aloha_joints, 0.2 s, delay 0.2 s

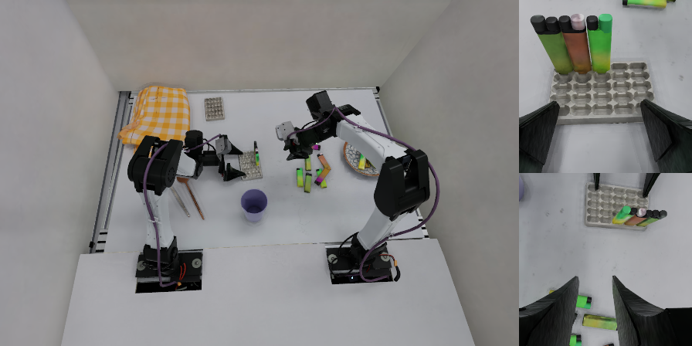R joints 20 100 81 -52 -44 -76, 324 -84 145, -4 74 -67, 97 18 15, 34. L joints -12 122 48 45 70 28, 362 74 27, 10 -98 -17, -99 -10 0, 90. Camera -153 38 917, 47 -3 -88, -4 -100 2
[-0.208, 2.126, 0.846, 0.782, 1.224, 0.484, 0.94, 0.355, 1.737, 1.415, -0.911, -0.772, -1.332, 0.35]

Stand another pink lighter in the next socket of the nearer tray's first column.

[-0.211, 2.136, 0.843, 0.751, 1.207, 0.505, 0.93, 0.432, 1.641, 1.358, -1.051, -0.401, -1.547, 0.38]
